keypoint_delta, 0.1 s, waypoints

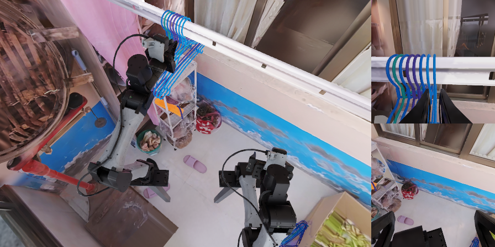R 295 725 220, 29 49 82, 95 -10 -28, 98. L -55 478 555, 49 -13 86, 87 2 -49, 14. Camera 2034, -2 89 45, 100 2 0

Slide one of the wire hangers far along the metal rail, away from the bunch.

R500499497503497504502497501 L504498499500496499500498499
